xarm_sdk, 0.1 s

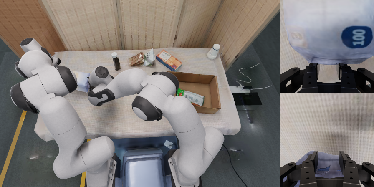R 504 333 101, 28 41 -87, -96 16 -23, 35. L 575 569 128, 0 -8 -100, -95 31 -2, 28. Camera -106 22 1108, 47 -2 -88, -4 -100 0
right.set_servo_cartesian([503.9, 333.2, 101.0, -164.9, 26.0, -92.8])
right.set_gripper_position(351)
left.set_servo_cartesian([575.2, 568.6, 128.2, -178.7, -4.2, -108.4])
left.set_gripper_position(283)

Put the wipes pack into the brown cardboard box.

right.set_servo_cartesian([487.6, 305.8, 124.8, -163.8, 27.8, -90.7])
left.set_servo_cartesian([555.0, 510.7, 138.0, -180.0, -4.4, -107.7])
